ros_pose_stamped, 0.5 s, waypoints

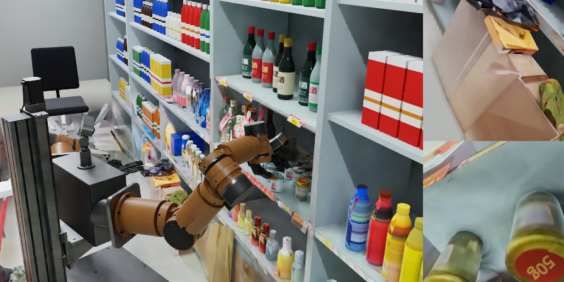R 628 -504 86, 22 -37 -90, -98 -5 -22, 73, tips -95 -70 152, -118 -144 156, -94 -163 153, -37 -90 43, -19 -109 35. L 548 515 -279, 80 1 -60, 60 -1 80, 151, tips -94 46 167, -183 208 115, -160 232 111, -37 91 43, -19 109 35. Base. Head -30 19. Camera -809 -1671 893, 63 69 -34, 74 -67 0
right_pose: {position: {x: 0.6282, y: -0.5043, z: 0.0860}, orientation: {x: 0.692, y: -0.687, z: 0.214, w: 0.057}}
right_gripper: {position: 0.0725}
right_thumb: {thumb_x: -0.0948, thumb_y: -0.0697, thumb_z: 0.1524}
right_index: {index_x: -0.1184, index_y: -0.1439, index_z: 0.1563}
right_middle: {middle_x: -0.0943, middle_y: -0.1627, middle_z: 0.1525}
right_ring: {ring_x: -0.0373, ring_y: -0.0904, ring_z: 0.0425}
right_little: {little_x: -0.0190, little_y: -0.1091, little_z: 0.0346}
left_pose: {position: {x: 0.5479, y: 0.5150, z: -0.2794}, orientation: {x: 0.634, y: 0.631, z: 0.320, w: 0.311}}
left_gripper: {position: 0.1510}
left_thumb: {thumb_x: -0.0944, thumb_y: 0.0461, thumb_z: 0.1668}
left_index: {index_x: -0.1834, index_y: 0.2077, index_z: 0.1149}
left_middle: {middle_x: -0.1596, middle_y: 0.2318, middle_z: 0.1112}
left_ring: {ring_x: -0.0370, ring_y: 0.0907, ring_z: 0.0430}
left_little: {little_x: -0.0186, little_y: 0.1093, little_z: 0.0348}
base: {forward: 0.0000, left: 0.0000, turn_left: 0.000}
head: {pan: -0.518, tilt: 0.331}

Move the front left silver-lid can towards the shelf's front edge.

right_pose: {position: {x: 0.6284, y: -0.5050, z: 0.1049}, orientation: {x: 0.692, y: -0.687, z: 0.215, w: 0.057}}
right_gripper: {position: 0.0718}
right_thumb: {thumb_x: -0.0947, thumb_y: -0.0699, thumb_z: 0.1523}
right_middle: {middle_x: -0.0941, middle_y: -0.1625, middle_z: 0.1525}
right_ring: {ring_x: -0.0377, ring_y: -0.0906, ring_z: 0.0420}
right_little: {little_x: -0.0193, little_y: -0.1093, little_z: 0.0339}
left_pose: {position: {x: 0.5479, y: 0.5151, z: -0.2793}, orientation: {x: 0.634, y: 0.631, z: 0.321, w: 0.311}}
left_thumb: {thumb_x: -0.0942, thumb_y: 0.0461, thumb_z: 0.1667}
left_index: {index_x: -0.1829, index_y: 0.2074, index_z: 0.1155}
left_middle: {middle_x: -0.1593, middle_y: 0.2316, middle_z: 0.1116}
left_ring: {ring_x: -0.0373, ring_y: 0.0909, ring_z: 0.0423}
left_little: {little_x: -0.0187, little_y: 0.1094, little_z: 0.0344}
base: {forward: 0.0003, left: -0.0002, turn_left: -0.001}
